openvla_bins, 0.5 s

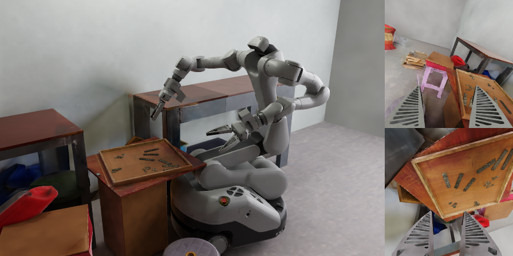R -217 -62 1945, -52 85 5, 21 18 -96, 71. L 102 67 1621, -89 43 -16, -41 -59 69, 119. Camera 830, 0 -94 -34

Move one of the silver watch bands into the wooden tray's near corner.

119 156 121 173 164 59 103 128 128 128 128 128 128 252
